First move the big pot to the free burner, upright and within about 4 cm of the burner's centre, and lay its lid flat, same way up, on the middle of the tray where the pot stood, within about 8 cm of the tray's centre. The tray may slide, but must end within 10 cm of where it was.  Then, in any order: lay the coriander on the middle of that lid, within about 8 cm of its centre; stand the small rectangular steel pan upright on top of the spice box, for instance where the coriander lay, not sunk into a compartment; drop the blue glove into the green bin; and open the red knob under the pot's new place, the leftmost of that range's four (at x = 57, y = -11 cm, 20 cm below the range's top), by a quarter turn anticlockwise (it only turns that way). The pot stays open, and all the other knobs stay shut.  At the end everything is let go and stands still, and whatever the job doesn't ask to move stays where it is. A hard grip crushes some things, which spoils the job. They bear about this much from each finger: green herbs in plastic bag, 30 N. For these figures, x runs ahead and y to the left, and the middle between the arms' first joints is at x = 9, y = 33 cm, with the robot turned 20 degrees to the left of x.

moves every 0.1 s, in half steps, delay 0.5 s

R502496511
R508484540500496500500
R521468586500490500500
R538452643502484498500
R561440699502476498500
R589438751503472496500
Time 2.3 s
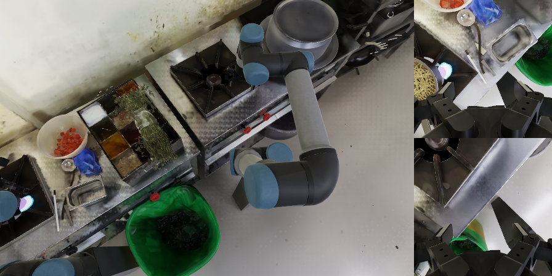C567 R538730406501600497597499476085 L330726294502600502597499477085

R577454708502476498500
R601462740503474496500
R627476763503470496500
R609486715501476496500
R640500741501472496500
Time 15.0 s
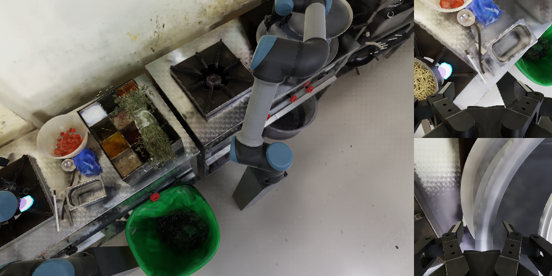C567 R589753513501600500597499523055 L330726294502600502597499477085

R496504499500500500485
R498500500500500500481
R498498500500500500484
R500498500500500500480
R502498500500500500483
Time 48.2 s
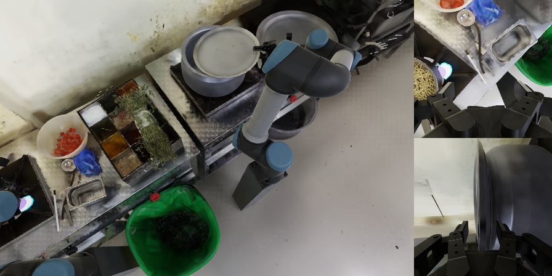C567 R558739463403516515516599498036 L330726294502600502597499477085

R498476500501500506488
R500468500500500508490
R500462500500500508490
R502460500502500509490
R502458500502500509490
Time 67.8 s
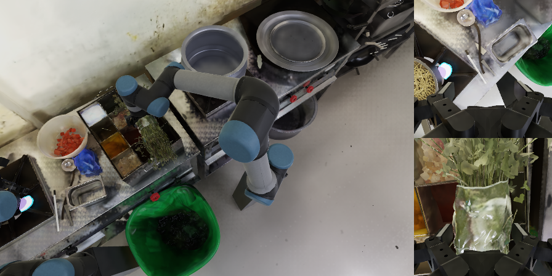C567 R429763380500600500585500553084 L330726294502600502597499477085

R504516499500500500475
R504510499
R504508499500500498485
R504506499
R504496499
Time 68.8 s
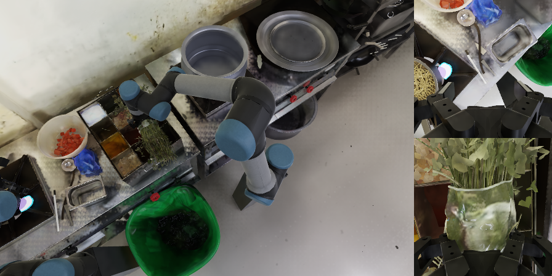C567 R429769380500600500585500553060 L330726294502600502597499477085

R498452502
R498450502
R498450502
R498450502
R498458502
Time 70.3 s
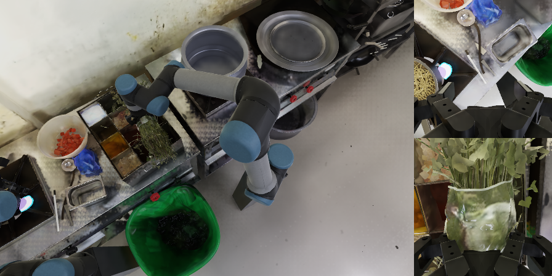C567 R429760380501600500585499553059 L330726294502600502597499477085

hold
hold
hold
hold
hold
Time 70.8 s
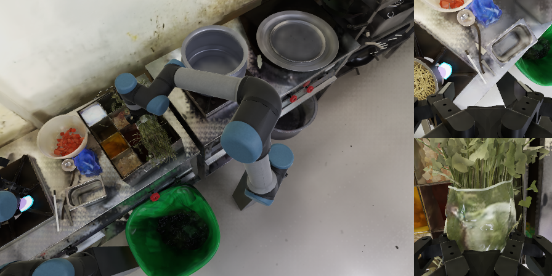C567 R429758380501600500585499553059 L330726294502600502597499477085

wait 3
R503496513
R516478552
R538448612
R573410681
R615370744500502502500
R604386707
R645360736500504502500
R615392673
R662366703
R630394652
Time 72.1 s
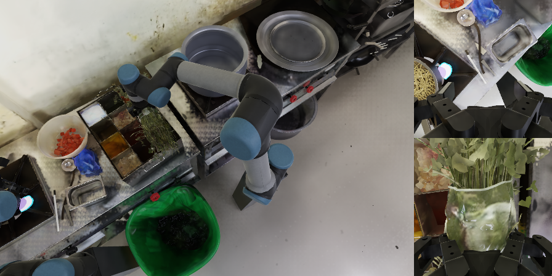C567 R433754391501600500585499553059 L330726294502600502597499477085

R685364681500504500500
R649392637
R704364657
R662392615
R713368626502504500500
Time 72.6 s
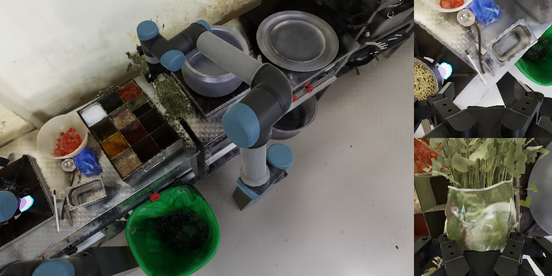C567 R454735425501600500585500552059 L330726294502600502597499477085

R667396590
R710376593
R734366583
R693390563
R698388549500504500500
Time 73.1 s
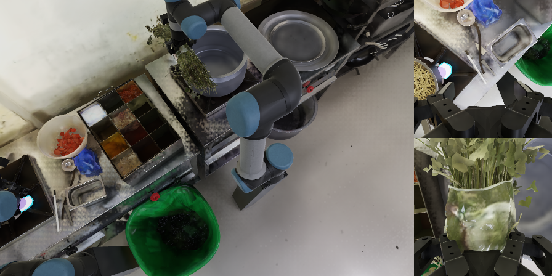C567 R476720445501600499586500551059 L330726294502600502597499477085

R677402533
R645418522
R604440511
R564460505
R536476501
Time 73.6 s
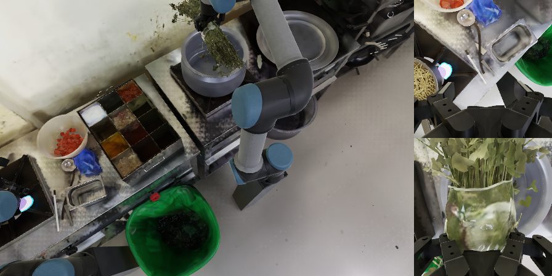C567 R506703459501600500587500550059 L330726294502600502597499477085

R520484500
R513490499
R508492500
R504492499
R502494498
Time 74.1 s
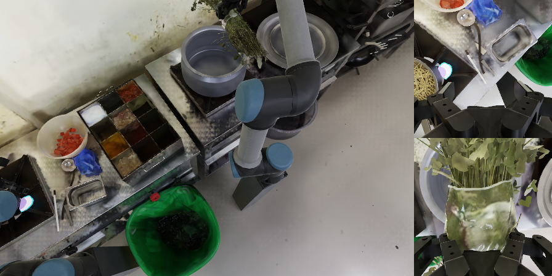C567 R525693463501600499587500549059 L330726294502600502597499477085

hold
hold
hold
hold
hold
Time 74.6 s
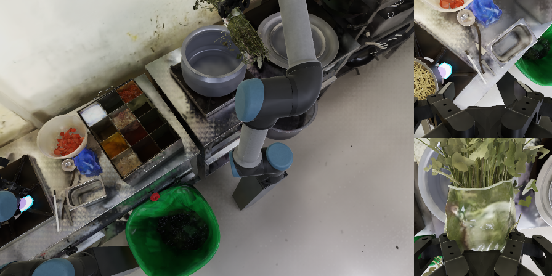C567 R527691463501600500587500549059 L330726294502600502597499477085

R515514526500506500500
R558550594500522500500
R635606685500544500500
R627602674500540500500
R714662740500560500500
R676632686500548500500
R639604639500536500500
R719658674500552500500
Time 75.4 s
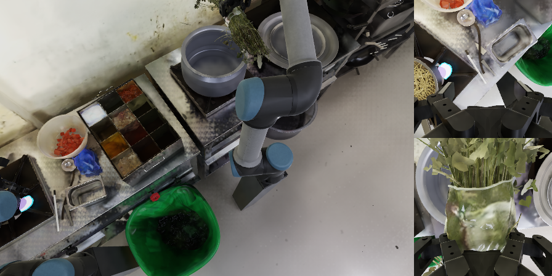C567 R530693468501600500590499544059 L330726294502600502597499477085

R679630633500542500500
R646608606500534500500
R738672635500552500500
R695640604500542500500
R661616582500534500500
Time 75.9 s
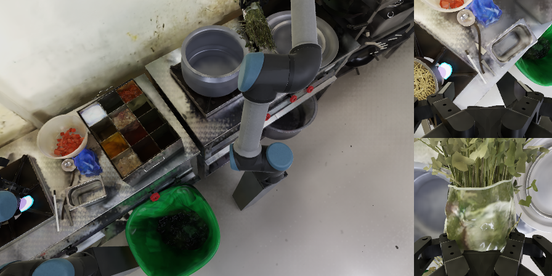C567 R553710495501600500597499523059 L330726294502600502597499477085

R744674592500550500500
R696642569500540502500
R658616553500532502500
R720662552500542502500
R672630536500532500500
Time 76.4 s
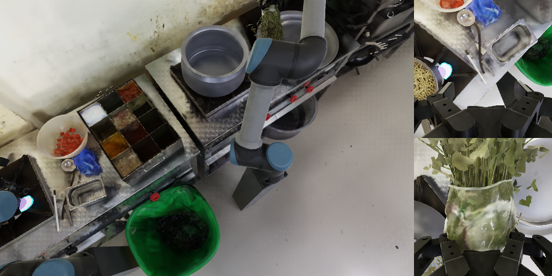C567 R585732515501600500600499498059 L330726294502600502597499477085

R718664531500542500500
R667630520500532500500
R651618513500530500500
R603584507500520500500
R567556504500512500500
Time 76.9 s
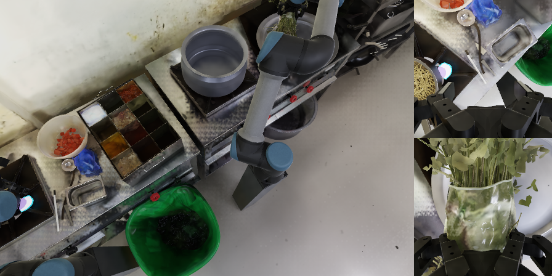C567 R610749524500600500598500481059 L330726294502600502597499477085

R538534502500506502500
R520522500
R510514500
R504512501
R502510500
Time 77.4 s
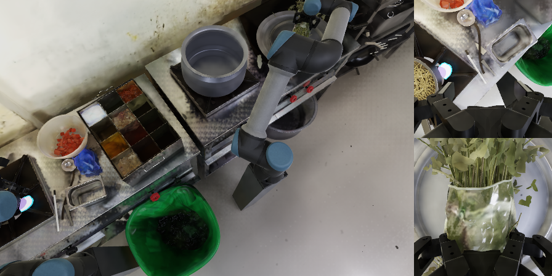C567 R635768527500600500593500464059 L330726294502600502597499477085

R500506502
hold
hold
hold
hold
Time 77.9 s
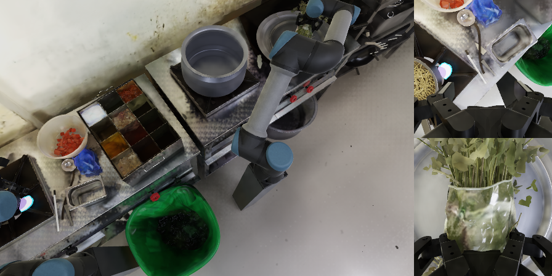C567 R638770527500600500593500463059 L330726294502600502597499477085

hold
R498506500
R498516500
R498524500
R498532498
R498538498
R498540498
R498542498
R498542498
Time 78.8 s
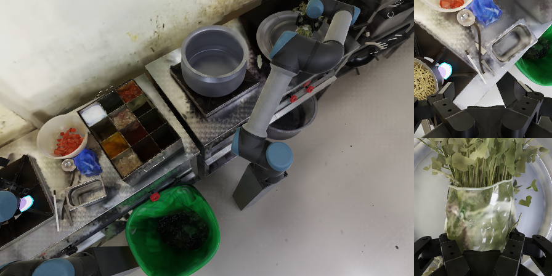C567 R638771527500600500593500463059 L330726294502600502597499477085

R498534498498500500525
R496524497498500500525
R496516497498500500525
R496512497498500500525
R496500497498500500516
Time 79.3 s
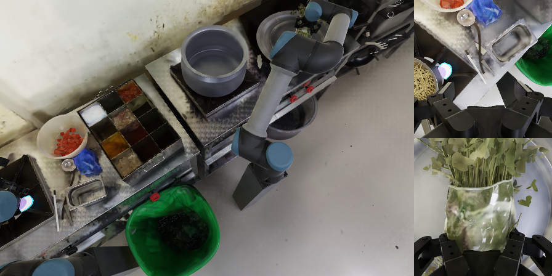C567 R638776528500600500593500463059 L330726294502600502597499477085

R496492497
R496482497
R496474497
R498466500
R498460500
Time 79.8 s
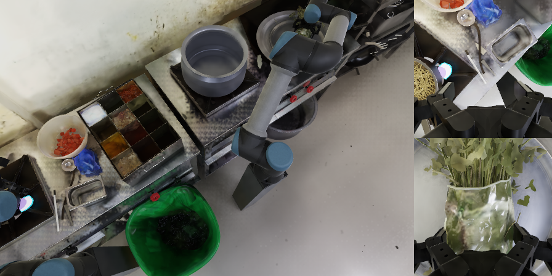C567 R638778528500600500593500463084 L330726294502600502597499477085

R498456500
R498452500
R498452500
R498452500
R498450502
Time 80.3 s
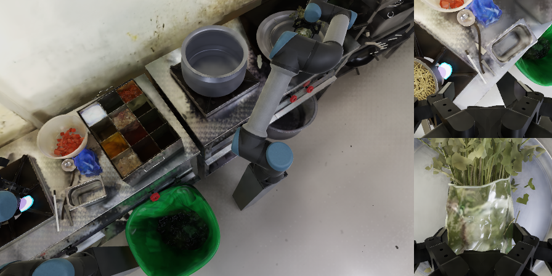C567 R638777527500600499593500463084 L330726294502600502597499477085

R498450502
R498450502
R498450500
R498460500
R498470500
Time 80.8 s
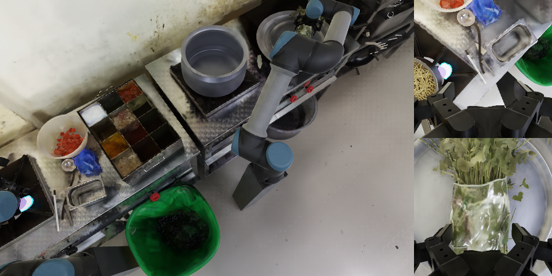C567 R638772527500600499593500463084 L330726294502600502597499477085

R498478500
R498482500
R498486500
R498490500
R500496500
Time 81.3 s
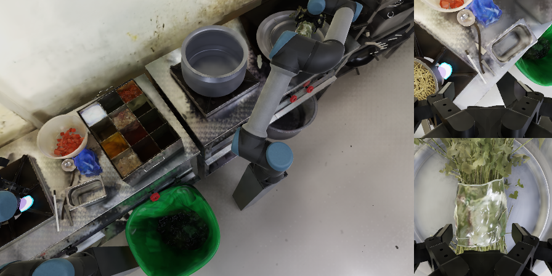C567 R638766527500600499593500463084 L330726294502600502597499477085

hold
hold
R500504500
R500504500
hold
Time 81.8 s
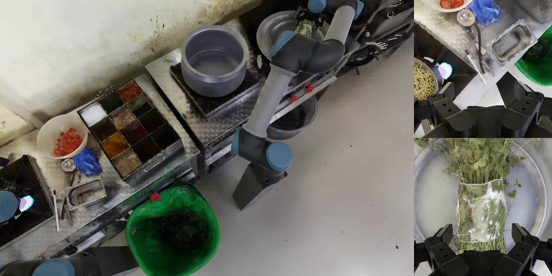C567 R638764527500600499593500463084 L330726294502600502597499477085

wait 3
R500504500
R503500486500506502500
R509488449494518507500
R515472391487536514500
R517450322479556522500
R508434255472576529500
R505444291477566524500
R486440254472576529500
R463440227467586530500
R462454278472570525500
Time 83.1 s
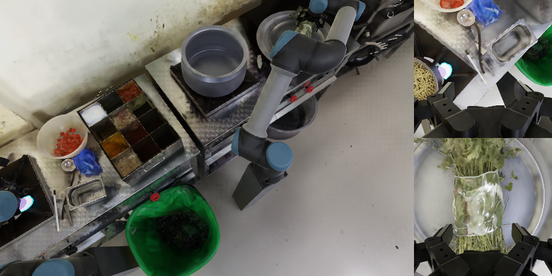C567 R638763522498600497590501457084 L330726294502600502597499477085

R441454255468578528500
R421460251465580530500
R432470304471564523500
R420474306471566523500
R419480330473558521500
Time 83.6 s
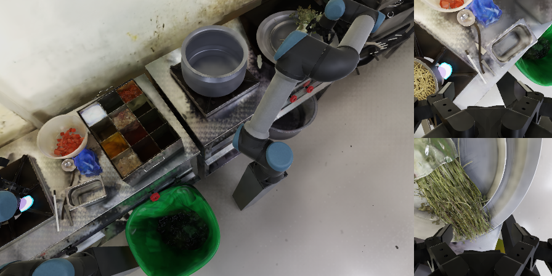C567 R637753483479597486565504424084 L330726294502600502597499477085

R429484361478548518500
R449490402483534513500
R467492440490522508500
R482496468495512505500
R491496484497506504500
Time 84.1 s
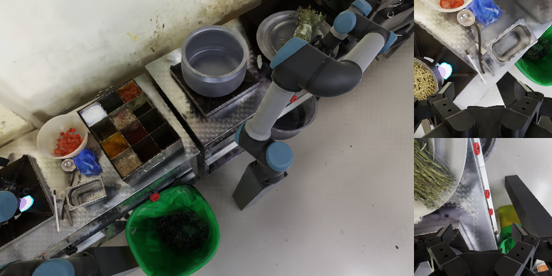C567 R628749454463591482537497407084 L330726294502600502597499477085

R496498491
R499498496
hold
hold
R502506500498504502500
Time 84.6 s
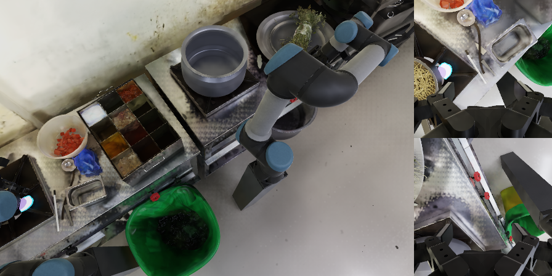C567 R621747440454587482521491403084 L330726294502600502597499477085

R506528501493510505500
R512560502484522509500
R516604503474534517500
R518648500460548524500
R515688495448562532500
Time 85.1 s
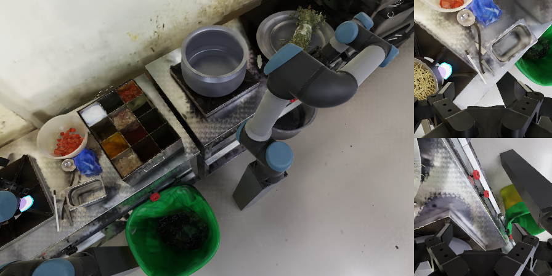C567 R621747440453587482520491402084 L330726294502600502597499477085

R509724486435572538500
R497750473424582543500
R493700476438564534500
R479712465429568538500
R461722453418570542500
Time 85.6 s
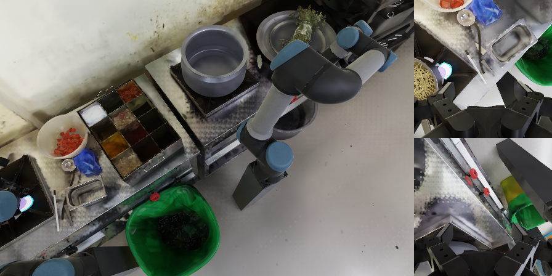C567 R622757440445582481508482402084 L330726294502600502597499477085

R439744438404576550500
R446696446420560541500
R425700437413562545500
R404696429406560550500
R382700420394562556500
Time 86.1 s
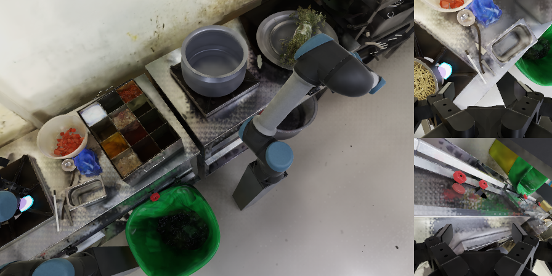C567 R622789436424562481480449417084 L330726294502600502597499477085

R399656434415548546500
R386648431410546549500
R373634433407542552500
R359626432405540556500
R351614432404536560500
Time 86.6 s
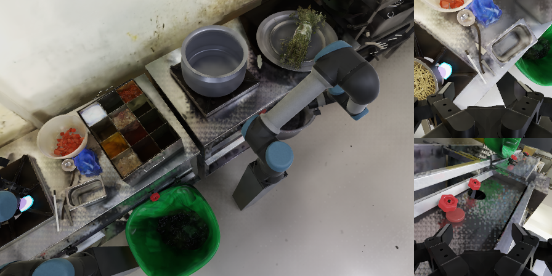C567 R612824426405530490475410463084 L330726294502600502597499477085

R353596439411532557500
R366576448422524553500
R388556460436518544500
R414540472452512533500
R442526482469508522500
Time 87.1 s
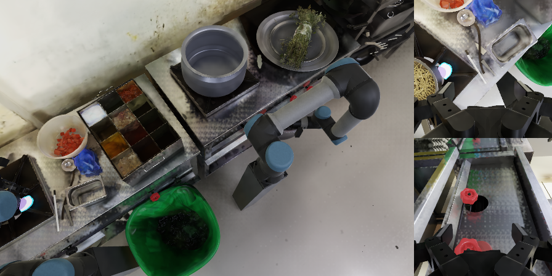C567 R593845416400502506499401514084 L330726294502600502597499477085

R466516489483504513500
R479510494491502506500
R489506496
R493504496
R495504497
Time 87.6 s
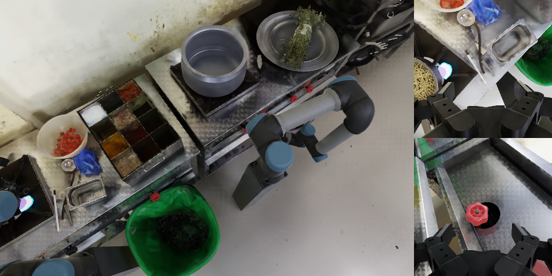C567 R578853410403484519523413545084 L330726294502600502597499477085

R495504497
R496504497
hold
hold
hold
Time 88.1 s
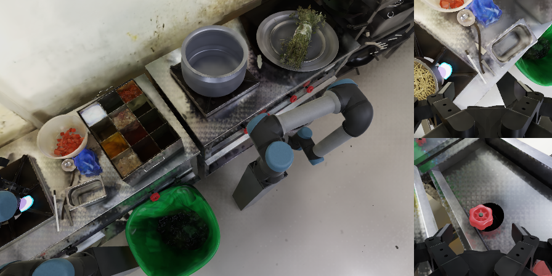C567 R575855409404482521527417549084 L330726294502600502597499477085

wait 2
R493496503502500500465
R483494505502500500465
R474492507500500500465
R465492509
R463492509500500500474
